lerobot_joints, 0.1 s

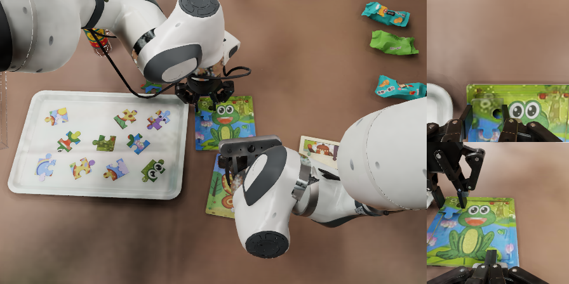R joints 64 32 -4 -124 -104 140 149, 392 -55 19, 77 9 -63, 11 -99 0, 0. L joints -30 47 -18 -90 20 134 -61, 498 38 22, 0 0 -100, 9 -100 0, 39. Camera 8 -14 861, 42 3 -91, 4 -100 -1
{"right_j1.pos": 64.0, "right_j2.pos": 32.5, "right_j3.pos": -3.7, "right_j4.pos": -123.9, "right_j5.pos": -103.8, "right_j6.pos": 140.1, "right_j7.pos": 148.7, "right_grip.pos": 0, "left_j1.pos": -29.9, "left_j2.pos": 46.5, "left_j3.pos": -18.3, "left_j4.pos": -90.5, "left_j5.pos": 19.7, "left_j6.pos": 134.1, "left_j7.pos": -60.9, "left_grip.pos": 45}

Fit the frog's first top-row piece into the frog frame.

{"right_j1.pos": 63.7, "right_j2.pos": 34.6, "right_j3.pos": -3.5, "right_j4.pos": -123.0, "right_j5.pos": -104.0, "right_j6.pos": 140.5, "right_j7.pos": 149.6, "right_grip.pos": 0, "left_j1.pos": -29.4, "left_j2.pos": 45.9, "left_j3.pos": -18.8, "left_j4.pos": -90.9, "left_j5.pos": 19.4, "left_j6.pos": 133.5, "left_j7.pos": -60.5, "left_grip.pos": 0}
